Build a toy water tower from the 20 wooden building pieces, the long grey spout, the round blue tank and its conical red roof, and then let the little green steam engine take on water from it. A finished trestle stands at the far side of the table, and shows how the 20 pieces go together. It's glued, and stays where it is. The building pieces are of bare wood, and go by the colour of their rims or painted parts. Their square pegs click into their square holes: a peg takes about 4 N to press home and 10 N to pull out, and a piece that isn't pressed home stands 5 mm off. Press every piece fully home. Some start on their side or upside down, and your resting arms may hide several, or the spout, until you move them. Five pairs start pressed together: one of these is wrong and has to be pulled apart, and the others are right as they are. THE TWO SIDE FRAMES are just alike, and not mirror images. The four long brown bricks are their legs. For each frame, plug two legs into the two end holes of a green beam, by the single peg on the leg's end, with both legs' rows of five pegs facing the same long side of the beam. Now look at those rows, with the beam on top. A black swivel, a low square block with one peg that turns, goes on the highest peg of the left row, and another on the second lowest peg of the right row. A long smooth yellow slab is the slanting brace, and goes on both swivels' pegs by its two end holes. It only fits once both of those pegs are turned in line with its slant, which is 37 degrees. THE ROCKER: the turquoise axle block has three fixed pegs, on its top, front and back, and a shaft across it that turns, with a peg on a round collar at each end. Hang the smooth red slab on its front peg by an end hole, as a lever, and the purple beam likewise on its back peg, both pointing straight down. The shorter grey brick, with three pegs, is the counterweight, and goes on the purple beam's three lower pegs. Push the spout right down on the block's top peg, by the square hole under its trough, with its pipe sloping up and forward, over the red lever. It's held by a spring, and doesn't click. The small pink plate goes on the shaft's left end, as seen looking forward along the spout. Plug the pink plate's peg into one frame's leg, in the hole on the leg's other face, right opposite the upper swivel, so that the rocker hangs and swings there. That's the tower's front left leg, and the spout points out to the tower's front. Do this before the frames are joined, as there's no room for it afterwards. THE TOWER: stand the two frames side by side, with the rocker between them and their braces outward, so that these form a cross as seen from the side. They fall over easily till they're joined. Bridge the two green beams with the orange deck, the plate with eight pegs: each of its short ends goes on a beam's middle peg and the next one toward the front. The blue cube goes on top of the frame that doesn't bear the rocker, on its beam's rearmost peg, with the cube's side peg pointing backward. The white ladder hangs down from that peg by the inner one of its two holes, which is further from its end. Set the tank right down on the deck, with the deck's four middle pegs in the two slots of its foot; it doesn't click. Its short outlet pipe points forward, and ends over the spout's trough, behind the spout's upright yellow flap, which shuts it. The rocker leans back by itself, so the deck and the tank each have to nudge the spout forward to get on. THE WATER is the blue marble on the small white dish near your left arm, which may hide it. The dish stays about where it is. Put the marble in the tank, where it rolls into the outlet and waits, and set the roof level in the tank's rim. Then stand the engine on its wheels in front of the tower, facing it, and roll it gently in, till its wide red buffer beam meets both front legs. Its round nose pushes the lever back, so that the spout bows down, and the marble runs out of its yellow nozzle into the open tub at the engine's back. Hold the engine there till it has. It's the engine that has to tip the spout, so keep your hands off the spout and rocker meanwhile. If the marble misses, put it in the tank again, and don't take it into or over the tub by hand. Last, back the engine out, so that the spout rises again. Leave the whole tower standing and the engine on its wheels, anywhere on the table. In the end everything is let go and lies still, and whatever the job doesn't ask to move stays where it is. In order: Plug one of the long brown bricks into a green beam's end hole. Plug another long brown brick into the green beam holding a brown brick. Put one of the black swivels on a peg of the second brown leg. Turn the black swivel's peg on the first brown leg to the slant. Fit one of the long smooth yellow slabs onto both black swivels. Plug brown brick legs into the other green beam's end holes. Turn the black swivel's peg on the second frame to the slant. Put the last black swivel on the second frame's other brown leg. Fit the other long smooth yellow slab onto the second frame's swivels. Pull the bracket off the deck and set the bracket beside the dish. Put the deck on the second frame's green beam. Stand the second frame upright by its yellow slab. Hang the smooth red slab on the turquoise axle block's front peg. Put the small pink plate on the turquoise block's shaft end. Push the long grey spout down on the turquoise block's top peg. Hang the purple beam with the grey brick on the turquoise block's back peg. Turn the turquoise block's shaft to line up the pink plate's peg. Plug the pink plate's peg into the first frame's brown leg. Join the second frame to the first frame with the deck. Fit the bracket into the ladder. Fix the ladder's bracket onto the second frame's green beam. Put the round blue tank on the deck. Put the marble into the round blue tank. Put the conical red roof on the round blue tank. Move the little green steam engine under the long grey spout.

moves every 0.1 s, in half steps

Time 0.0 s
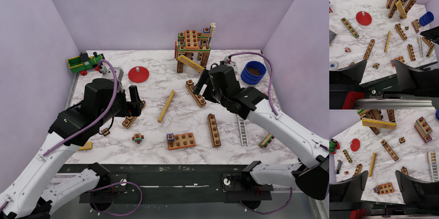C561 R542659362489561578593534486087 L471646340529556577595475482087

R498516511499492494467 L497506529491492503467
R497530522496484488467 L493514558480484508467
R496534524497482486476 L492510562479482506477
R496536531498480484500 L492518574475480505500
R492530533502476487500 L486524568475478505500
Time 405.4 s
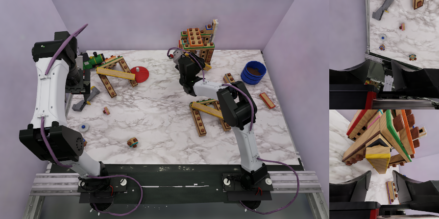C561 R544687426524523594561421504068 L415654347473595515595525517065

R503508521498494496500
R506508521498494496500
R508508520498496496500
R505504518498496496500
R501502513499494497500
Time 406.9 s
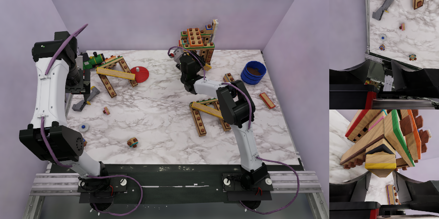C561 R545688430522524595560420506068 L415654347473595515595525517065

R501498498500500500460
R501498498500500500460
R501498498500500500460
R499504497498500499469
R498504499498500499469
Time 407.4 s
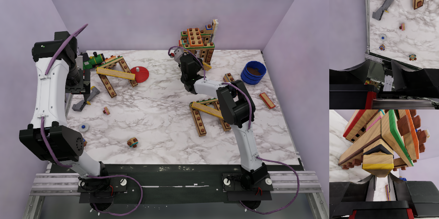C561 R546688431523523595559420505031 L415654347473595515595525517065

R498504499498500499469
R497504498
R497504498
R497504498
R497504498
R498504499
hold
R493502496
R487500491500502500490
R483500489500504500490
R483500486500506500490
R479498484500508500490
R474498481500508500490
R473498480500510500490
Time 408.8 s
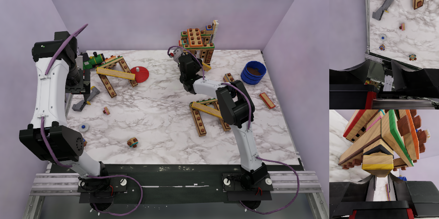C561 R545688430525524594559420504031 L415654347473595515595525517065

R470498480500508500490
R469498482502508501490
R467498481502506501490
R467496481502506501490
R466496480
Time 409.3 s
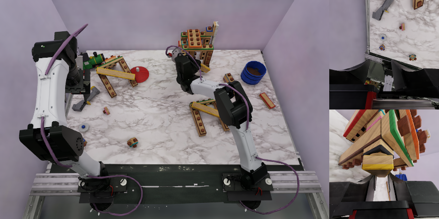C561 R544688428530524592559420502031 L415654347473595515595525517065

R468496483
R470496487
R472496488
R472496491
R472496491
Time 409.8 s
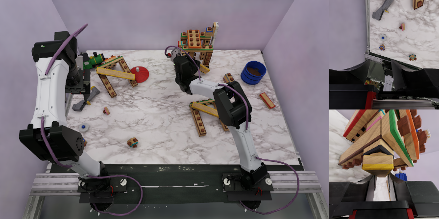C561 R543688427531524592560420501031 L415654347473595515595525517065

R472496491
R474496492
R477496494
R481496499
R489496502
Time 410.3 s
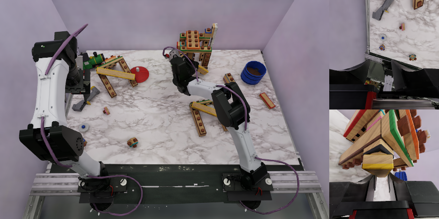C561 R541688425533523592559419500031 L415654347473595515595525517065

R494496506
R496496507
R496496507
R496496507
R496496507
R497496505
R497496505
R498496503
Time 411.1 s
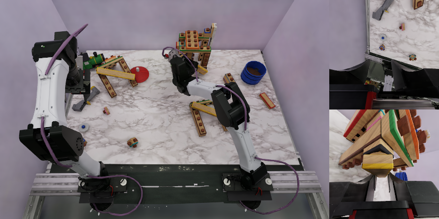C561 R540688425531523592560420500031 L415654347473595515595525517065

R501496503
R502496501
R502496501
R504498501
R504496501
R504496501
R503496499
R503498499500502500540
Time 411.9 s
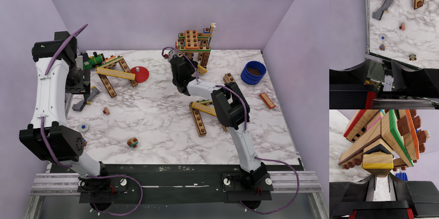C561 R539688426530523592560420501032 L415654347473595515595525517065

R503498499500502500540
R503498499500504500540
R514500497501508498510
R524502497499512497505
R527508496499512497500
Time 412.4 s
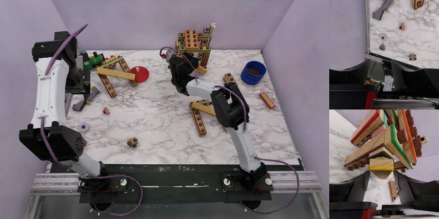C561 R536686426526523594560420502075 L415654347473595515595525517065

R524508497498510499500
R521508497498508499500
R514510497497506498500
R511510498
R508510498
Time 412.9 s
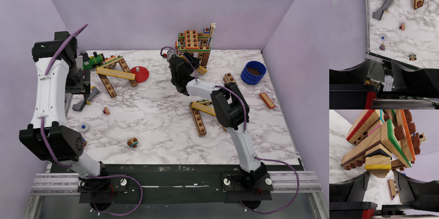C561 R538686426530522593559420500075 L415654347473595515595525517065

R506510499
R503508499
R500506500
R497504501
hold
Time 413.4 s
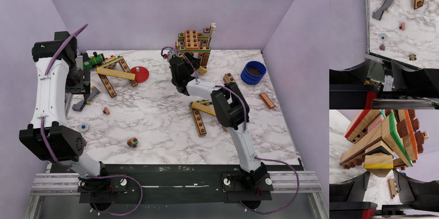C561 R539687425531523592559419501075 L415654347473595515595525517065

hold
R497496501
R497494501
R497494501
R499494502
R499496502
R497496501
R497496501
R499496502
R499496502
R499496502
R499496502
R499496502
R499496502
R497496501
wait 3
R489490481 L520512506494508498500
R479484460 L539526514489518498500
R479470441500502500478 L557538516484526494500
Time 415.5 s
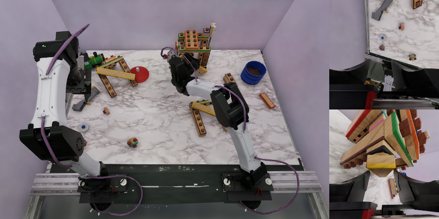C561 R538688424531524592559419501073 L417654348473595515596525515065

R480456422500502500478 L567548518480530494500
R504434418500502500484 L563552513477528494500
R535422422 L560548511478526493500
R559428433498506499500 L553542507480522494500
R578448451492506494500 L551538503483522493500
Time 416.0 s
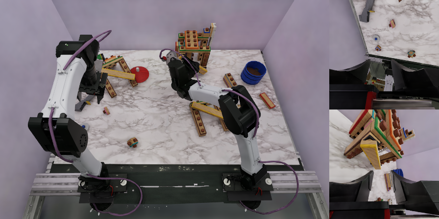C561 R537677413528523593560420501054 L427660350476597510597524497065

R593470468484506492500 L552540498482522495500
R606488477478504490500 L553540497480522494500
R610502487471502490500 L554540495480522494500
R605510490466498490500 L554542495480522494500
R594512493465494491500 L552540491480522494500
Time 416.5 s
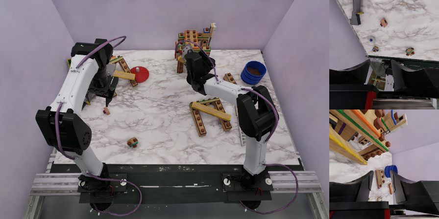C561 R556672413533530589559420505054 L435665351478597505596523484065

R593516487462492492500 L553540489479522496500
R593516483462492492500 L554540488479522496500
R593512480463492495500 L553540485479522496500
R593508473462492496500 L553540482479520496500
R590508466462492499500 L551538481478520497500
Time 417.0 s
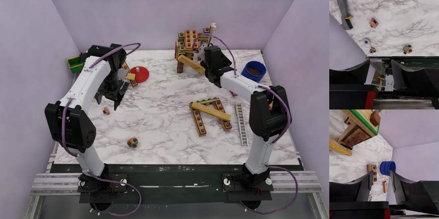C561 R574674413534544583559421518054 L442670350479598501594520472065

R586504464463492502500 L549538480478520497500
R583498459465492506500 L549540477477522499500
R581496453467492507500 L549540473477522499500
R578494451466492508500 L548538472477522499500
R576498447466494511500 L548536472477522499500
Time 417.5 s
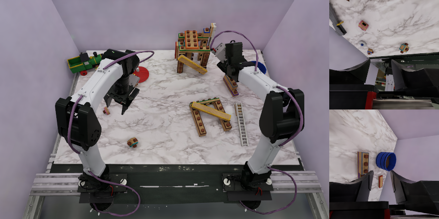C561 R594676408532561572563429532054 L451675348478598496589518459065

R574502446467494514500 L545536468477520499500
R572510442466494516500 L544536467477520499500
R570518441466494518500 L544536462476520501500
R568524444468494522500 L544536462476522501500
R560526446470494523500 L543536461476520501500
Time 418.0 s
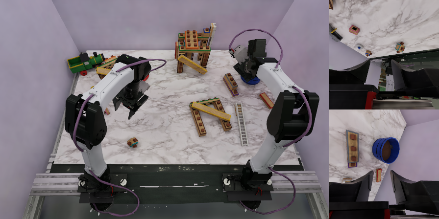C561 R611679401526575560572443540054 L458680345477597491583515447065

R557532447470496528500 L542536458474522502500
R554538447470496531500 L540536457473522504500
R544544452471496529500 L536532457476520503500
R544558445469496532500 L537534452473520504500
R543568439467496538500 L536532449473522504500
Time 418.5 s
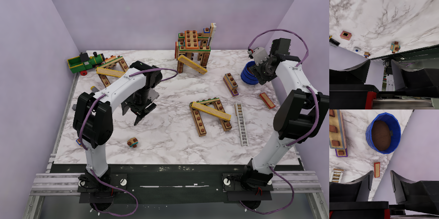C561 R625681394517584551581459541054 L465685341474596487576512436065

R530558443471496536500 L531530453475520505500
R534552438475498538500 L531532446474522507500
R529546435477500542500 L530534443473522508500
R515540445480498537500 L524528449474518507500
R514538442482500538500 L523530448474518507500
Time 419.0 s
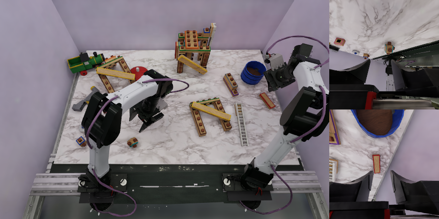C561 R637687386504590544590478538054 L471690335469593482567508426065

R506536444485498538500 L515528448477516506500
R505532446486498539500 L514528447476516508500
R497526455488496533500 L512524453478514507500
R486532467490496527500 L504524457481510507500
R474538478491492521500 L495524461482506505500
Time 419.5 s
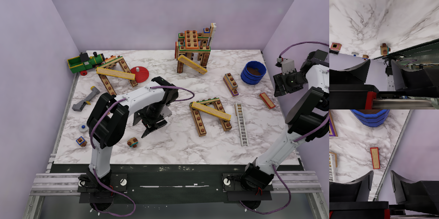C561 R643689381494591542593491534054 L473694330466592480561505421065

R471542483491492518500 L491522460484506506500
R472546484489492517500 L493520464485506504500
R472548484490494515500 L496518466486506503500
R474550485490494515500 L496516466486506503500
R474548485491494513500 L496514466486506503500
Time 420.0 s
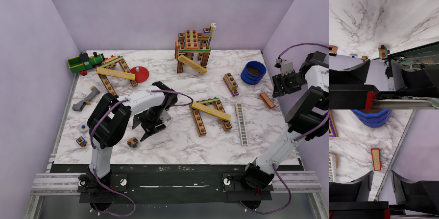C561 R642692381491591541593493535054 L472698328464591478559504420065

R475546483491494513500 L495510468488504504500
R473544480491494513500 L497504472489504502500
R473540480491494513500 L498500474489504502500
R473538480491494513500 L498498474489502502500
R472534481491494513500 L498496474488502504500
